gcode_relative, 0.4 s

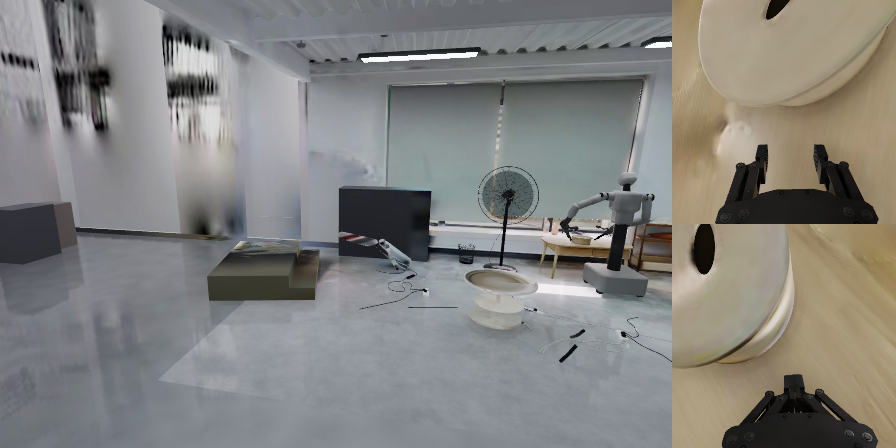R 358 83 56, 35 60 -72, 86 -51 0, 0. L 327 383 60, 45 -48 -75, -89 -22 -39, 43. Camera -4762 2376 1261, 95 21 -22, 22 -98 0

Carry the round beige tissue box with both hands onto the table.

T2 G91 G1 X6.9 Y2.1 Z-2.2 A-1.0 B2.1 C0.3 S43.8
